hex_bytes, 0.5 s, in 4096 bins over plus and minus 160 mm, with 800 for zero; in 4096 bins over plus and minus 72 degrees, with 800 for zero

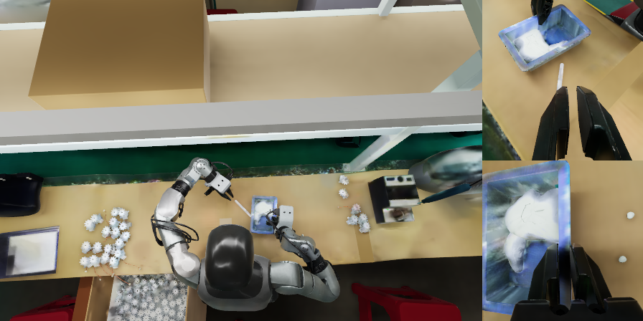R 122 1082 143, -19 81 55, 96 27 -7, 8. L -49 1015 213, 59 61 -53, -66 -1 -75, 8. Camera 1141, -1 94 33, 100 1 0

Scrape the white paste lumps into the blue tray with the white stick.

800800800800800800FFF5C2723A657F874580BAE9
